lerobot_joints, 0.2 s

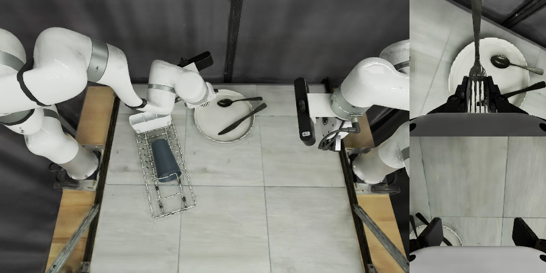R joints 0 -39 0 40 -4 79 0, 20 -264 287, 4 -4 -100, -100 0 -4, 89. L joints 26 3 -9 48 37 37 -123, 207 84 158, 41 -12 -91, 32 -91 27, 23. Camera -310 73 984, 41 0 -91, 1 -100 0
{"right_j1.pos": -0.2, "right_j2.pos": -38.9, "right_j3.pos": 0.0, "right_j4.pos": 39.7, "right_j5.pos": -3.7, "right_j6.pos": 78.7, "right_j7.pos": 0.1, "right_grip.pos": 100, "left_j1.pos": 26.0, "left_j2.pos": 2.8, "left_j3.pos": -9.2, "left_j4.pos": 48.5, "left_j5.pos": 36.5, "left_j6.pos": 36.6, "left_j7.pos": -122.9, "left_grip.pos": 26}

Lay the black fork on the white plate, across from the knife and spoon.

{"right_j1.pos": -0.2, "right_j2.pos": -38.9, "right_j3.pos": 0.0, "right_j4.pos": 39.7, "right_j5.pos": -3.7, "right_j6.pos": 78.7, "right_j7.pos": 0.1, "right_grip.pos": 100, "left_j1.pos": 23.3, "left_j2.pos": 12.4, "left_j3.pos": -9.7, "left_j4.pos": 54.0, "left_j5.pos": 48.0, "left_j6.pos": 42.3, "left_j7.pos": -118.7, "left_grip.pos": 0}
